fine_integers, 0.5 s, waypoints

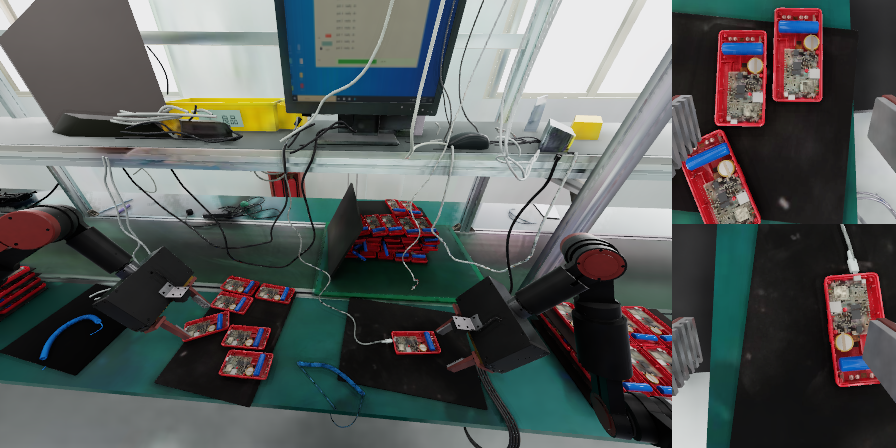R 363 -238 143, 4 50 -86, 100 -8 1, 70. L 415 320 171, -4 -49 -87, -100 8 0, 70. Base. Camera 101 1 629, 84 0 -55, 0 -100 0
36338,-23775,14274,-20066,-18607,-5463,7000,41474,32028,17141,18486,-19993,4891,7000,0,0,0

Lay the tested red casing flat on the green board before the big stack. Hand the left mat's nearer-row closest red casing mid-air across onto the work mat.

36343,-23786,14288,-20079,-18603,-5461,7000,41474,32028,17144,18494,-19995,4896,7000,2435,-231,38
